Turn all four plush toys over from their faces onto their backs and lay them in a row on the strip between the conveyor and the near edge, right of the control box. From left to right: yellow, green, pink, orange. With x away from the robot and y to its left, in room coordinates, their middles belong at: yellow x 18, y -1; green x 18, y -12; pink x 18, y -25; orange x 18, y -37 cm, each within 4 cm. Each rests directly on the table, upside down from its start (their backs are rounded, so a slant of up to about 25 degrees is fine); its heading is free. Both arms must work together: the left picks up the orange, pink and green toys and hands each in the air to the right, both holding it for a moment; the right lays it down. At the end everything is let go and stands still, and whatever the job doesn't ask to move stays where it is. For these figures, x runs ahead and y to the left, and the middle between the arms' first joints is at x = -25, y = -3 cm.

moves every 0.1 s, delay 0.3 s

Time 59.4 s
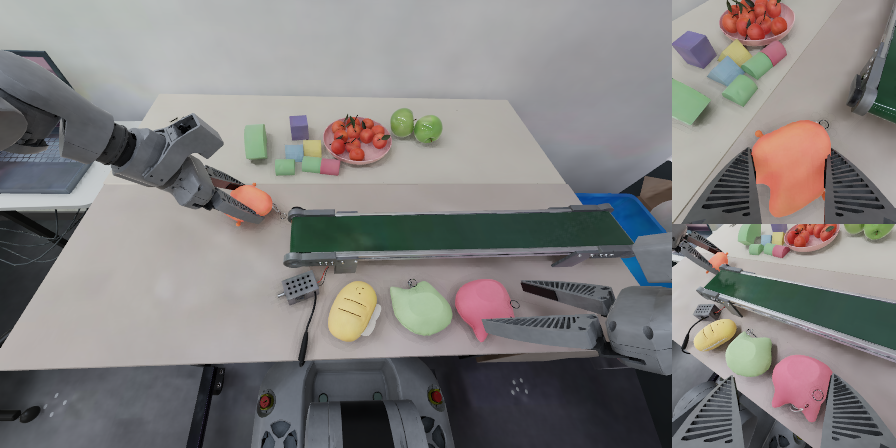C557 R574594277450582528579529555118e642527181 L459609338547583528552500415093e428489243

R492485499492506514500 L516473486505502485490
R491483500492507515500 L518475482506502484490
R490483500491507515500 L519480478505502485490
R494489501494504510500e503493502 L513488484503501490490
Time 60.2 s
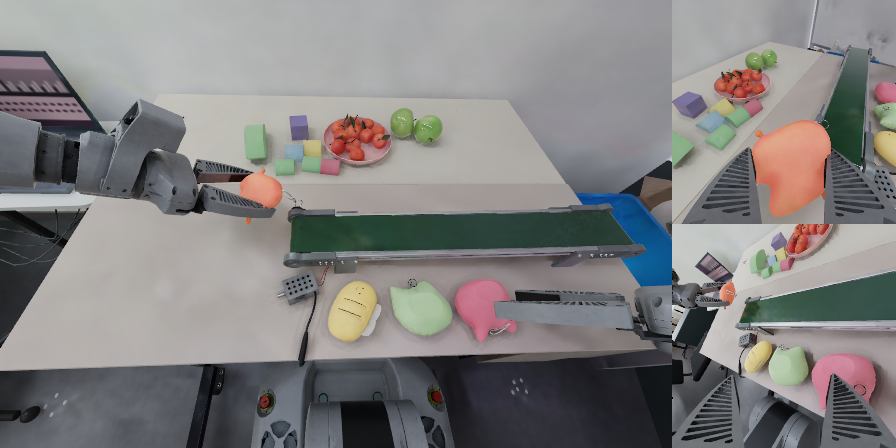C557 R566583275427565520568565533118e643525182 L471589329572560535547495412092e411487229

R491490502494505511500 L522486479504502488490
R493491502495505510500 L520490479503502490490
R492490502494505510500 L520491479503502490490
R490490501493505511500e501499499 L524487478504502488490
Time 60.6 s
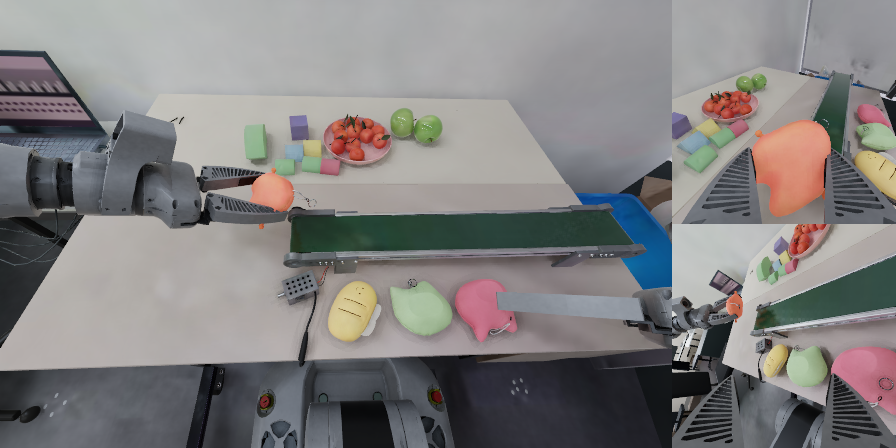C557 R562579274420556520559577522118e643525182 L479584322581546536544492411092e407491224

R493493501494504509500 L522490479503501489490
R493490503495505510500 L522491478503501490490
R490489502494506511500 L525489476504502489490
R491492501494505510500 L523489477504502489490
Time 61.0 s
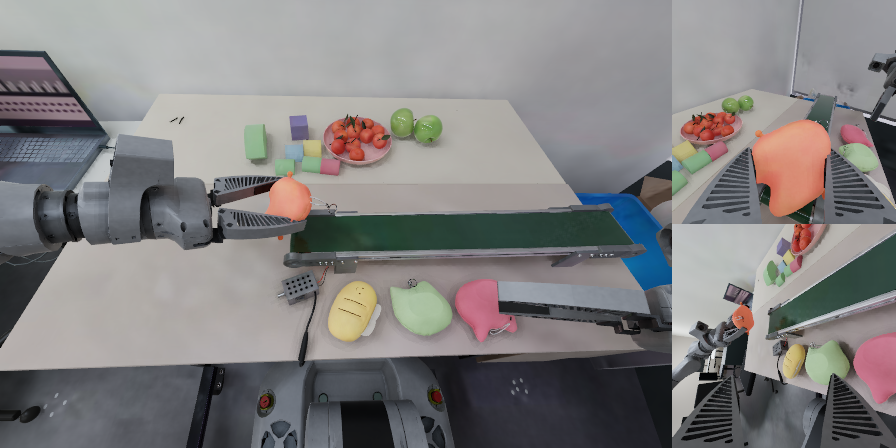C557 R558575273414547520549586512118e643526181 L487579316587533536541491409092e406494221

R492494501493505510500 L524490477503502489490
R491491502493506511500 L526489476503502488490
R493493502494505509500 L525490477503502489490e504522495
R492495500493505510500 L525489476504502489490e505524495
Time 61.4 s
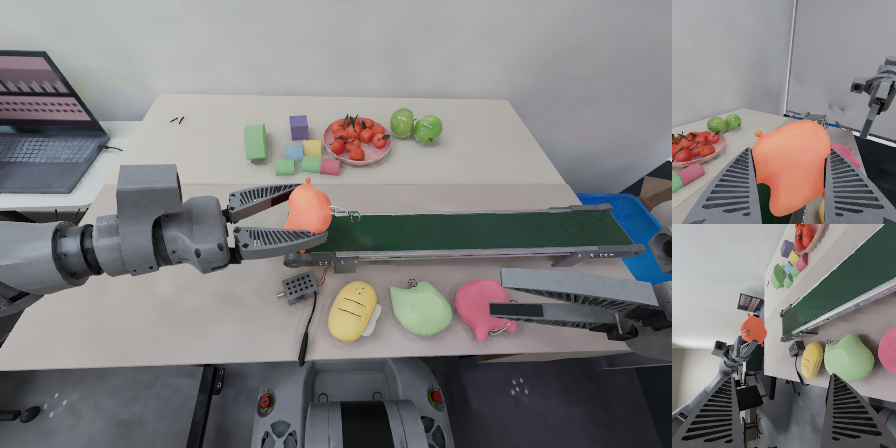C557 R553570273409536521537593502118e642527180 L496575308592518536538491408092e406499219

R491492501493506511500 L527493471503503488490
R493494501494505510500 L525493474502503489490
R492494500493505510500 L523489478503502489490
R491491501493505511500 L523487478504502488490
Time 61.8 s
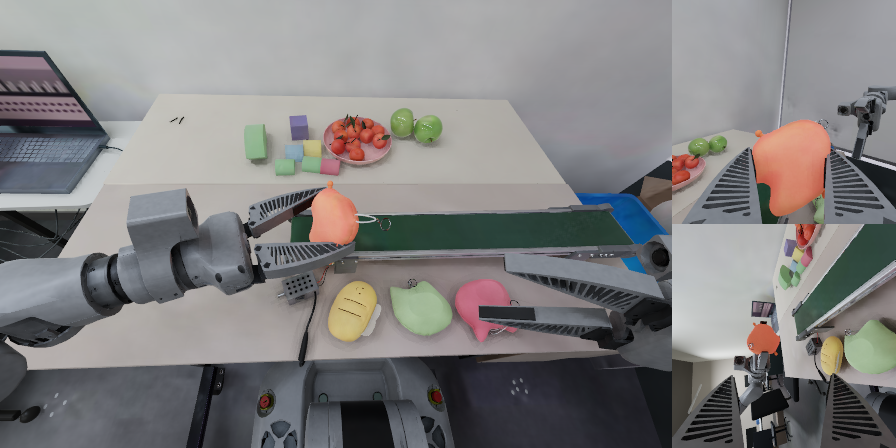C557 R549565272406522525520597490118e641529177 L507568300594499534534491406092e408508218

R492494499494505509500 L522489479504502489490
R496498500496503505500 L513495487502501494490
R496497500497502504500 L511495490500501497490
R494494500497502504500 L511493490500501498490
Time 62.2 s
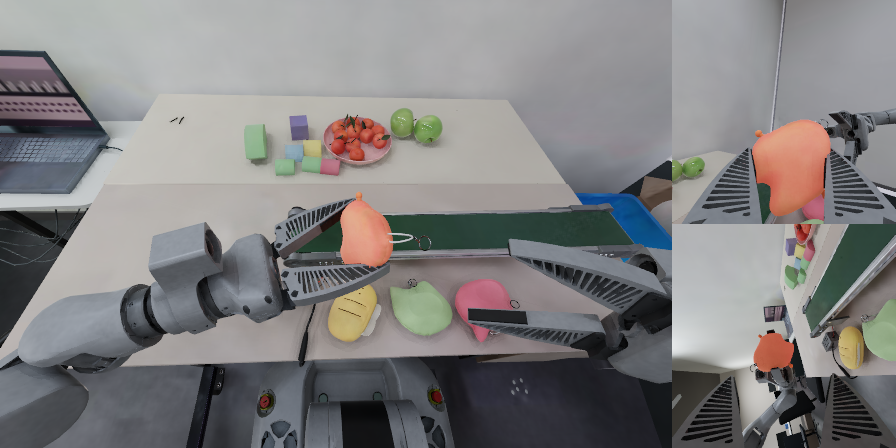C557 R546561272405512529506598481118e640531174 L515564292594484532530491405092e412516218

R494494499497502504500 L511493488501501498490
R495496499498502503500 L509495489501501498490
R497496501498502502500 L508497490
R497497501 L507498492500501498490
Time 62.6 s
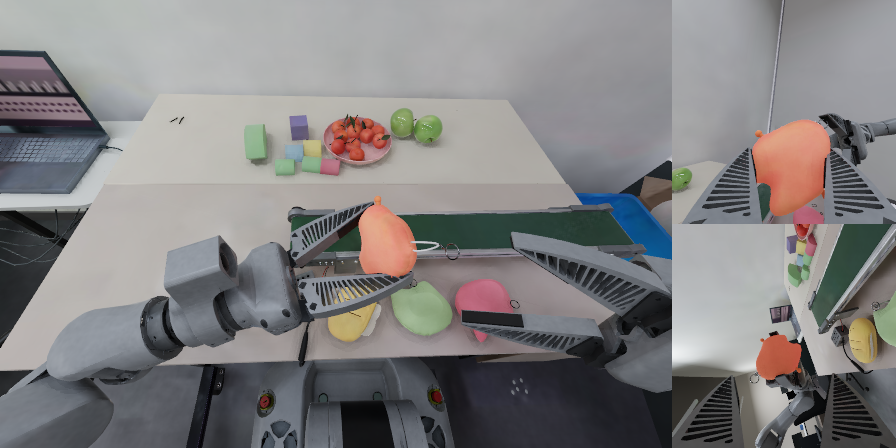C557 R543558271405505532497597475118e640532171 L521560288592477530529491405092e414519218

R498499500499501501500 L505498493e500505495
R498499501 L505499494e499504495
R498497501499501502500 L505501492
R498497501 L505500493500501499490
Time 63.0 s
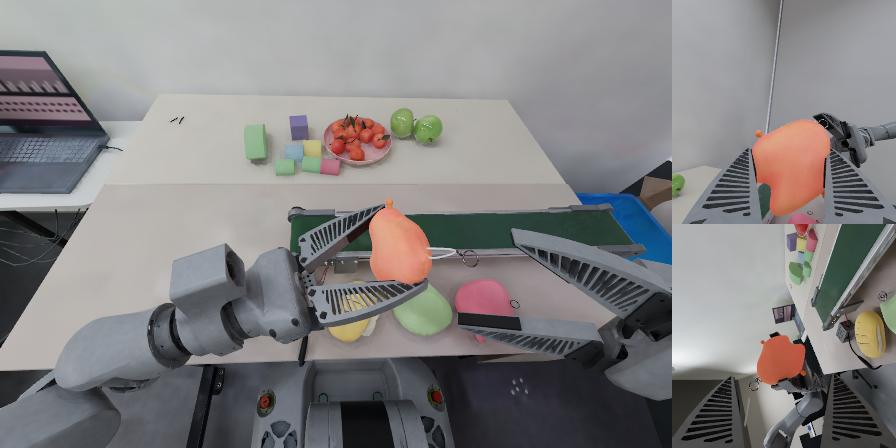C557 R541556271406503533494596473118e640531170 L524558286592475529528491404091e414520218

R499499501499501501500 L504500495
L503500497
R500501501
R500501502
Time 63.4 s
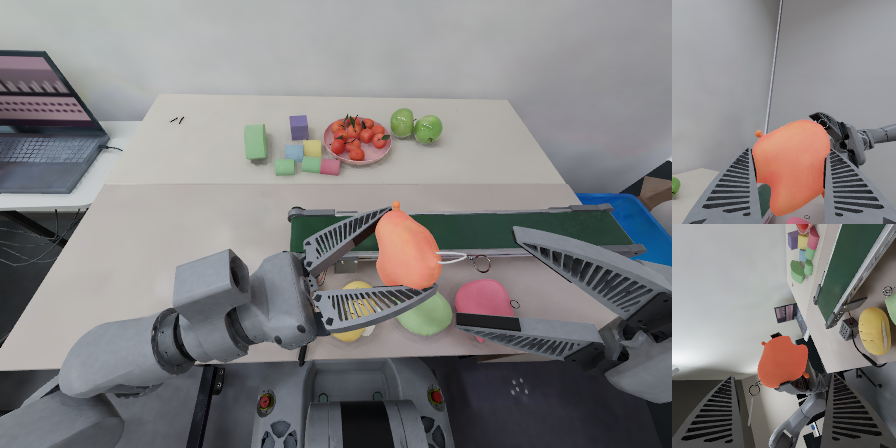C557 R540554271406501534491596472118e639532169 L525557284592473529528491404091e414521217

R501501502
hold
hold
hold
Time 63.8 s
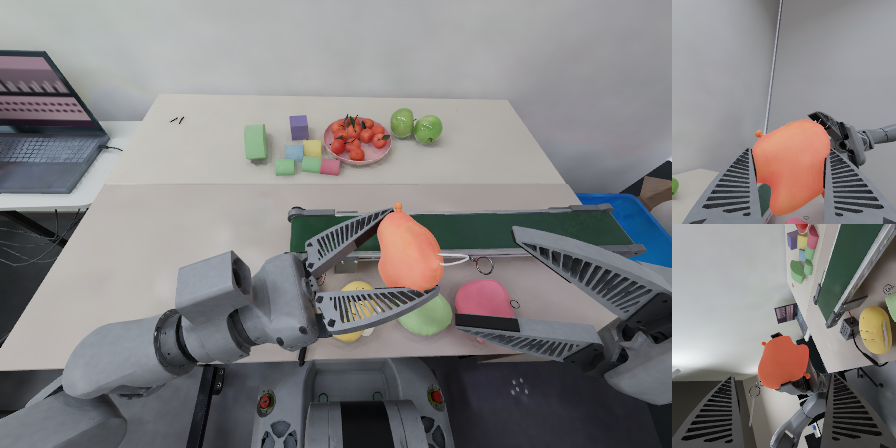C557 R540554271406501534491596472118e639532169 L526557284592473529527491404091e414521217

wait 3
R487502508499501499500
R475503515
R473499516500501499500
R477495516
R479497511
R482497509
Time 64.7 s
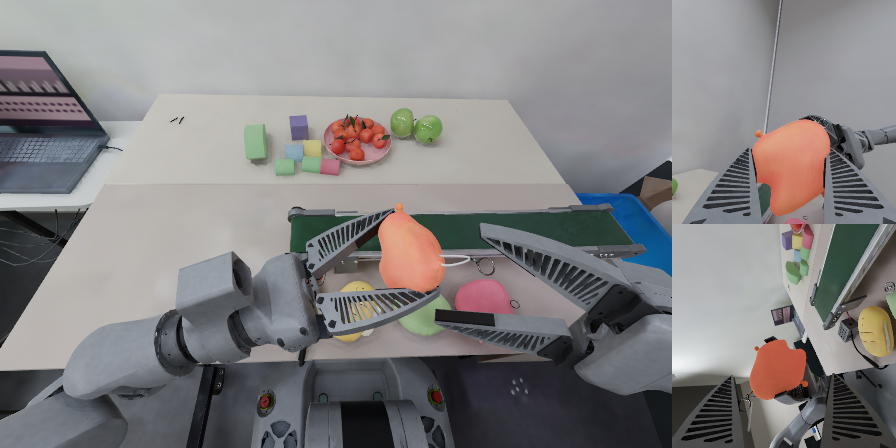C557 R534557274406504535492595470118e638533171 L526557284592473529527491404091e414522217

R486498507
R488499505
R491499504
R492499503
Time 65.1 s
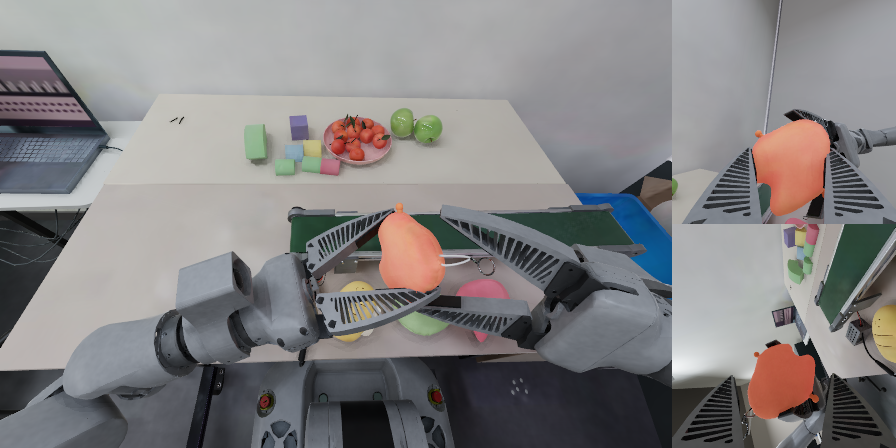C557 R527556278407503536492595470118e636537174 L526557284592473529527491404091e414522217

R493500502
R493500502
R493500502
R493500502e493507500
